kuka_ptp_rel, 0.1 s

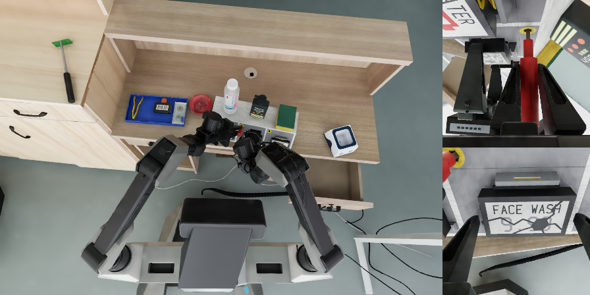R joints 35 142 -53 -51 -38 27, 424 -151 42, 78 -17 -61, -21 -98 1, 88. L joints -37 154 -100 -25 -20 -99, 453 -96 97, 39 -78 -50, 62 -18 77, 16. Camera 54 -10 1018, 33 -1 -94, 0 -100 1

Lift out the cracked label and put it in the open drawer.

R: PTP_REL {A1 0.02, A2 -0.05, A3 0.03, A4 0.02, A5 -0.01, A6 0.01}
R: GRIP(87.6)
L: PTP_REL {A1 0.02, A2 0.01, A3 -0.01, A4 0.00, A5 -0.05, A6 0.00}
L: GRIP(0.0)
